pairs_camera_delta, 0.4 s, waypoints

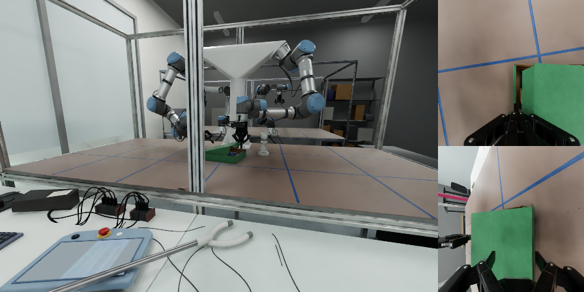R -67 9 1338, 64 75 -15, -65 64 42, 88. L 148 4 1242, 0 98 20, -91 -8 40, 0. Camera 341, 0 -98 -20

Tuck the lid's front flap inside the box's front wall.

R: position x=+0 y=+0 z=+0 | L: position x=-8 y=+3 z=+4 rotation rx=+0.0 ry=+0.1 rz=+0.1
